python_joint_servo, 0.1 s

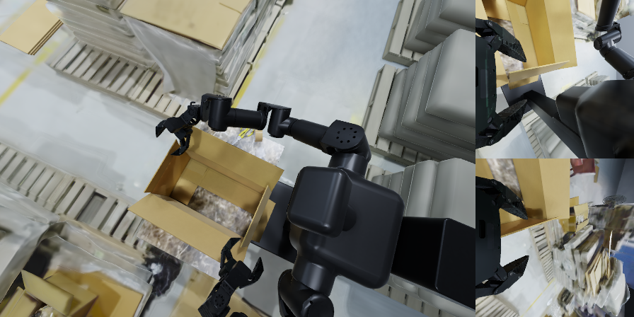R joints -53 -18 32 -85 1 43 52, 666 -9 419, 49 68 -54, 87 -41 27, 95. L joints 71 62 72 -153 38 18 -81, 146 189 422, -24 -66 -71, -95 30 5, 95. Camera 248 92 1204, 11 -24 -96, -91 -41 0
right.servo_j([-0.923, -0.309, 0.563, -1.481, 0.013, 0.753, 0.899])
right.gripper.move(0.095)
left.servo_j([1.246, 1.075, 1.261, -2.678, 0.658, 0.307, -1.410])
left.gripper.move(0.095)

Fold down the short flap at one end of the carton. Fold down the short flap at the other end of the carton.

right.servo_j([-0.966, -0.316, 0.614, -1.457, -0.001, 0.749, 0.873])
